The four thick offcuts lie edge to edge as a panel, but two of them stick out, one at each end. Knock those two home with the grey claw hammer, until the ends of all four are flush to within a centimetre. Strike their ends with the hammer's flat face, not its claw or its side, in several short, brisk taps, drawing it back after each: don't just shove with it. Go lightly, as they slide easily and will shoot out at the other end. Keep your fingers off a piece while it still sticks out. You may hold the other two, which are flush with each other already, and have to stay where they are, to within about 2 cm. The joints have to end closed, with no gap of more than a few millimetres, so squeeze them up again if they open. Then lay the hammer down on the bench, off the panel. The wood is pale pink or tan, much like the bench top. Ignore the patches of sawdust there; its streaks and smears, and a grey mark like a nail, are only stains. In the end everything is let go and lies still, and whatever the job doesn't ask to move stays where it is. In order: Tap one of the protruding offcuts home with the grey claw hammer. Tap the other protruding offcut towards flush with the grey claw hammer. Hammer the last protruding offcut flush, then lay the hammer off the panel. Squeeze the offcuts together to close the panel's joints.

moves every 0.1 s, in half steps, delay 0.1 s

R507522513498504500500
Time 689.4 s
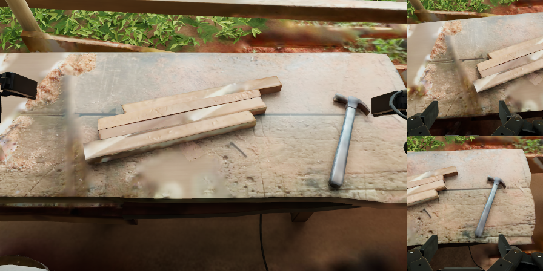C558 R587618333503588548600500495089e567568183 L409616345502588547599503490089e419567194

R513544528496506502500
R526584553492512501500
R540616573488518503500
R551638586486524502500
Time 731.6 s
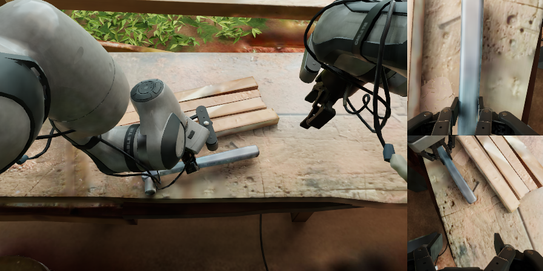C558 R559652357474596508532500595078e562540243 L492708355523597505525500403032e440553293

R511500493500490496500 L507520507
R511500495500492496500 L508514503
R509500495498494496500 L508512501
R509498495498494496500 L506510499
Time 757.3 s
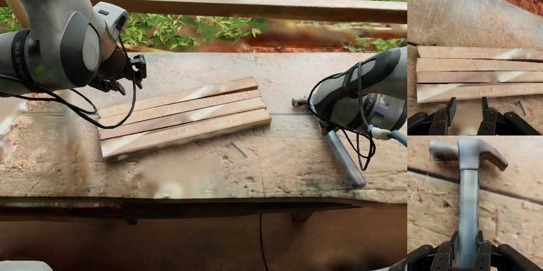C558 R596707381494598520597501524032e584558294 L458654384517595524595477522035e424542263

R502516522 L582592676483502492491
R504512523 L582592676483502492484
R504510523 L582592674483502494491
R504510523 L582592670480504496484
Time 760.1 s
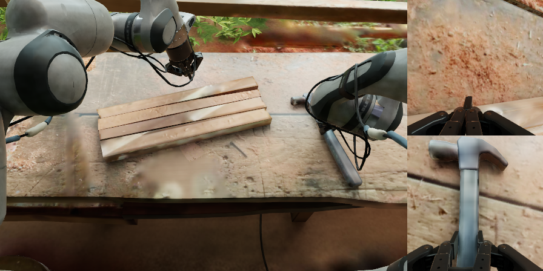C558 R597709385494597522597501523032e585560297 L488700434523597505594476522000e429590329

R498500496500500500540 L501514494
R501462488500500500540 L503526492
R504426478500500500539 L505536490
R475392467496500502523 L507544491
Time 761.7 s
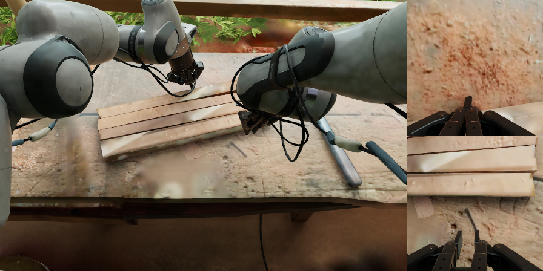C558 R524687369473596505593525527013e565548281 L489709432523597505595476522000e430593330

R332576514480506518487
R385612524483506512491
R432638535487508509500
R470626539491508505500
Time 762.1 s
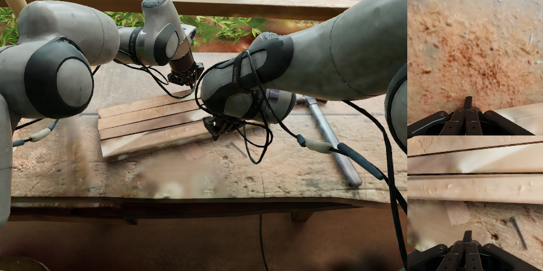C558 R504695368467594498591533526000e562554290 L489709432523597505594476522000e430593330

R488604535494508503500
R495568532
R495540528
R497524526
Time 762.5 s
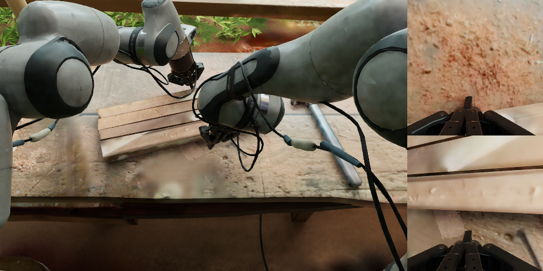C558 R503706370465593496591535522000e562561300 L489709432523597505594476522000e430593330

R498518522
R500518518
R499516510
R500512504
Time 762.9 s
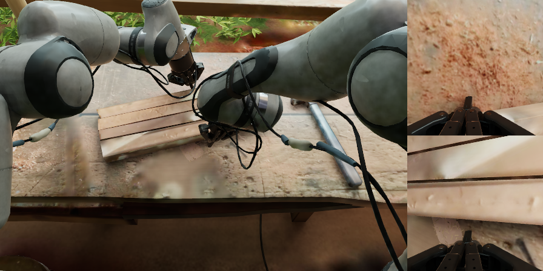C558 R503708372465594497591535522000e562563302 L489709432523597505594476522000e430593330

R500506500
hold
R500496498
R500494498
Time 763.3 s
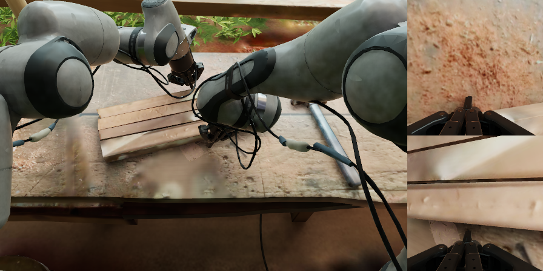C558 R503709373465594496591535522000e561564303 L489709432523597505594476522000e430593330

R500494498
R502496498
R502496498
R502496498
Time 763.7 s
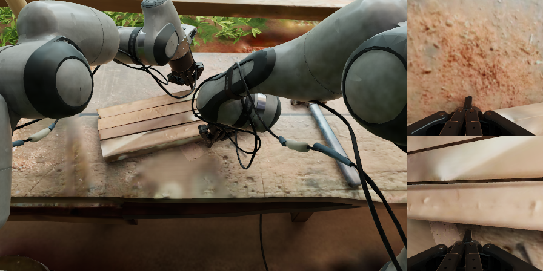C558 R502709373465594496591535522000e561564303 L489709432524597505594476522000e430593330

R502496498
R502496498
R500496504 L503498492
R499496510 L503498486
R496496518 L504498478
R496498522 L505500470
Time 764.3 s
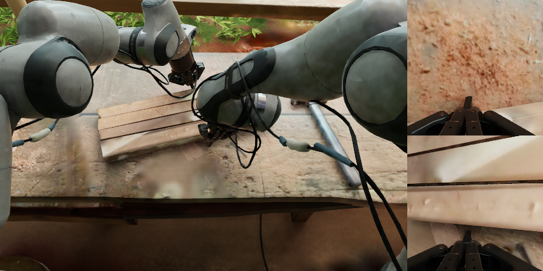C558 R502708374465594498591534522000e561564303 L490709431524597505594476522000e430592330

R493500523 L504500466
R491502523 L504498464
R490506521 L502498466
R490510517 L499496468
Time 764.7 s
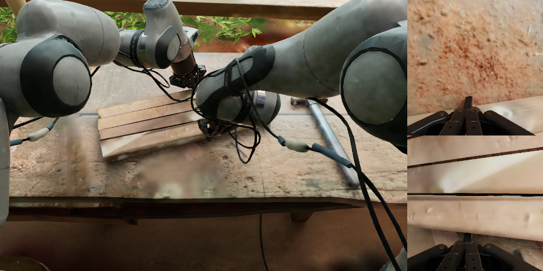C558 R502707377466594499592534522000e561564303 L491709428524597505595476521000e430591329

R491512513 L499496474
R493512511 L496498477
R493512509 L496500481
R493510509 L498500484
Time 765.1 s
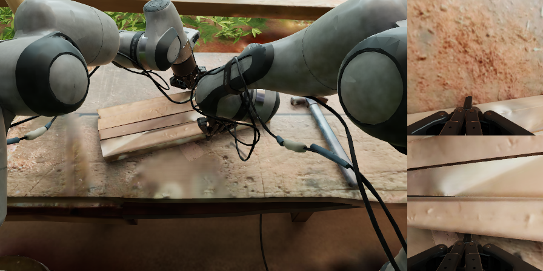C558 R502707378466594498592534522000e561564303 L491709427524597505595476520000e430589329

R493510509 L498500484
R493510509 L498500484
R493510509 L498502486
R495508510 L497502488
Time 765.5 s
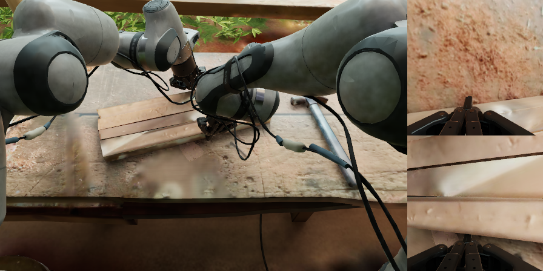C558 R502708378466594496591534522000e560565304 L491709426524597506594475522000e430588328

R495506508 L497502494
R497502506 L499502494
R497498506 L499502494
R497498506 L499502494
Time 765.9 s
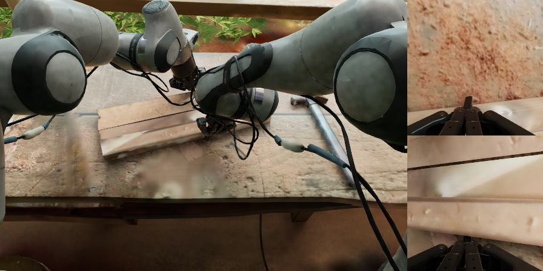C558 R501708378465594496591535521000e560566305 L491709426524597506594475523000e429587328

R497498506 L499502494
R497498506 L499502494
R497498506 L499502494
R497498506 L499502494
R497498506 L499502494
R497498506 L499502494
R497498506 L499502494
R501492494 L493486513
R504486484 L488472533
R507458475 L487422529
R508430463 L487376527
R512398465 L466360494502500500514
R516374465 L446362458502502498513
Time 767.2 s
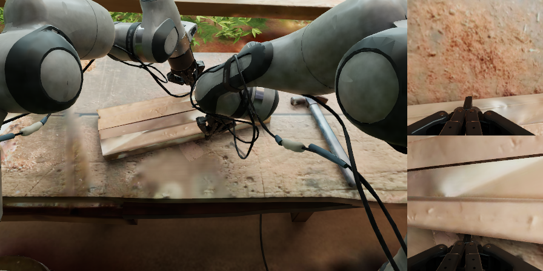C558 R501702379466594497591534523000e561562300 L488695426523597504594476524007e427579323

R535366470500502500516 L422386419502502498525
R554372470498502500516 L405408391502504500515
R572388469496502500533 L398422378504506500528
R584404471494502499524 L399424376506506499520
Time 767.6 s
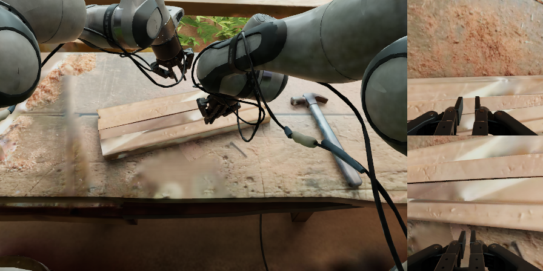C558 R504685382466594500591533523019e562555292 L477683413523597502594477526030e422565313

R587414473494500499535 L402422379508506499526
R589418475494498501526 L404418383510506499517
R585418479494496501536 L405416387512506501528
R582416483494496501527 L407414389512506501521
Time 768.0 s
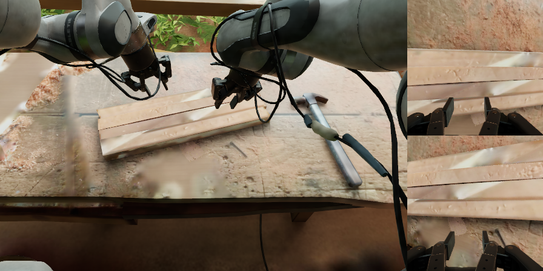C558 R516672384467594499592533521054e565550285 L462674394524597501593477527058e419550294

R572424484496496502531 L411416394512506501525
R564432483496494502522 L415416396512508501516
R549452477496494502518 L434426421510508501518
R537468474496492502510 L452436445510510503511
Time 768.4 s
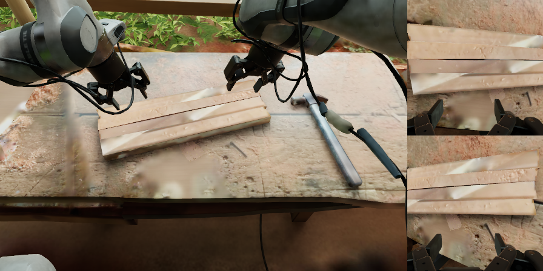C558 R526660387466594500592533520086e567547280 L448665376524597502593476528085e421542273

R523486470496492502500 L476452477510510501500
R516496467496492502500 L494466503508510501500
R512502467496494502500 L504474519506510499500
R510502467496494502500 L509480527506510499500
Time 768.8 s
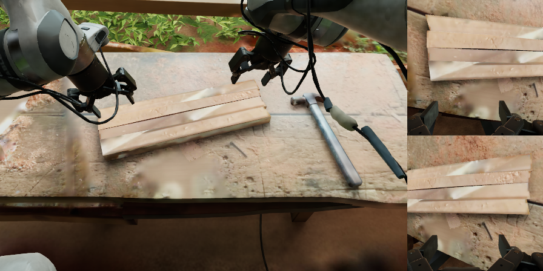C558 R527658387466594499592533520090e567547279 L444662369522597504594478527089e423540262

R510502467496494502500 L511480531506510497500
R510502467496494502500 L511480533506510497500
R509502471 L511480533506508499500
R507502477 L509484529504506498500
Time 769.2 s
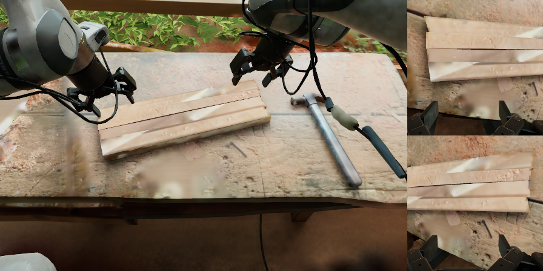C558 R529658385466594497592534521090e567547278 L444660371523597505594477524089e423540261

R500500482 L508492519
R495500489 L505502509
R494498495 L504508502
R496500500 L502508500
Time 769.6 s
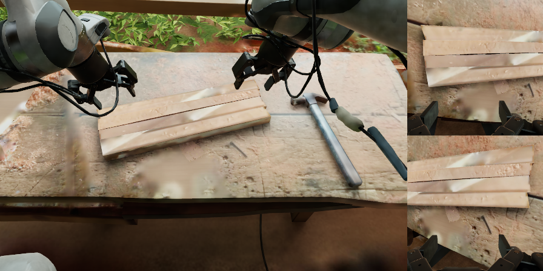C558 R529658382466594496591534522090e567546277 L445659373524597506594475522089e423540262

L500504498
R499502506
R501502506
R499502506
